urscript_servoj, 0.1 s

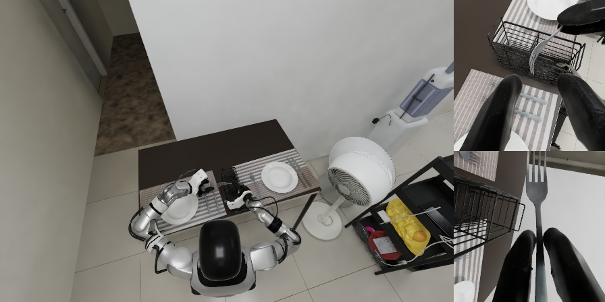R joints -24 -51 25 -34 -46 15 38, 343 -81 207, 85 45 -28, 17 27 95, 6. L joints -82 67 -58 -7 -86 49 -18, 330 36 240, 39 -68 -62, -86 -50 2, 31. Camera -123 -26 1061, 62 -4 -79, -9 -100 -3
servoj([-0.4176, -0.8934, 0.4419, -0.5854, -0.8082, 0.2662, 0.6609]) # right
rq_move(232) # right
servoj([-1.4271, 1.1753, -1.0121, -0.1173, -1.4996, 0.8507, -0.3229]) # left
rq_move(142) # left

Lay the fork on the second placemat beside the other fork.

servoj([-0.3628, -0.8531, 0.3772, -0.5820, -0.7361, 0.3404, 0.6475]) # right
rq_move(255) # right
servoj([-1.3227, 1.2320, -0.9980, -0.1748, -1.4563, 0.7150, -0.3293]) # left
rq_move(137) # left
